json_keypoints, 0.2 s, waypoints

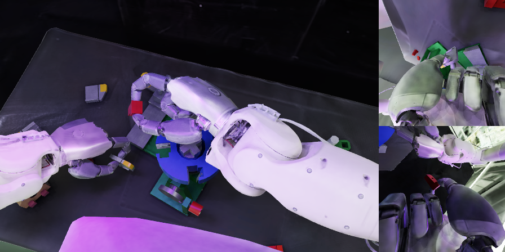R 397 145 315, -20 88 -43, -97 -25 -6, 19, tips -42 -80 197, -40 -106 198, -21 -75 99, -2 -79 92, 15 -87 82. L 357 206 102, 2 -34 -94, 98 -19 9, 7, tips -40 89 191, -40 104 193, -20 75 102, 0 77 96, 19 83 84. Camera 187 3 796, 38 9 -92, 24 -97 0
{"right": {"points": [421.2, 39.4, 365.8, 415.8, 150.2, 315.9, 378.3, 140.5, 313.5], "thumb": [-42.1, -80.0, 196.7], "index": [-39.7, -106.5, 197.7], "middle": [-21.0, -75.3, 98.9], "ring": [-2.2, -78.8, 92.5], "little": [14.8, -87.0, 81.6]}, "left": {"points": [354.7, 247.5, 215.0, 370.5, 203.6, 103.7, 344.3, 208.7, 101.2], "thumb": [-39.8, 89.2, 191.4], "index": [-40.1, 103.7, 192.8], "middle": [-19.7, 74.7, 102.0], "ring": [0.4, 76.5, 95.6], "little": [18.7, 83.1, 84.4]}}

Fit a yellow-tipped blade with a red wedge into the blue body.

{"right": {"points": [414.7, 33.7, 364.2, 399.9, 138.7, 307.2, 380.6, 133.5, 306.1], "thumb": [-42.2, -79.9, 196.8], "index": [-39.5, -106.2, 197.6], "little": [14.7, -87.1, 81.6]}, "left": {"points": [353.8, 253.2, 216.4, 366.4, 203.3, 107.5, 346.7, 206.7, 105.5], "thumb": [-39.8, 89.1, 191.5], "middle": [-19.8, 74.8, 101.9], "ring": [0.3, 76.7, 95.5]}}
